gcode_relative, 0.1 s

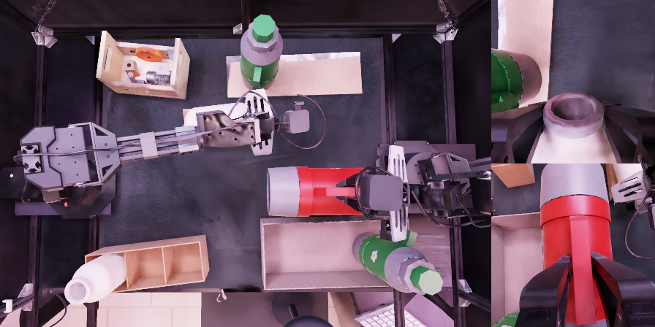R -30 -180 305, 0 64 -77, 100 -1 -1, 15. L 160 -43 97, 35 -20 -92, -94 -11 -33, 47. Camera -13 -3 857, 7 0 -100, -2 -100 0

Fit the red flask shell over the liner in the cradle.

T1 G91 G1 X0.0 Y0.0 Z0.0 A0.0 B0.0 C0.0 S0.0
T2 G91 G1 X0.0 Y-1.8 Z-5.7 A1.5 B0.0 C-0.1 S2.0
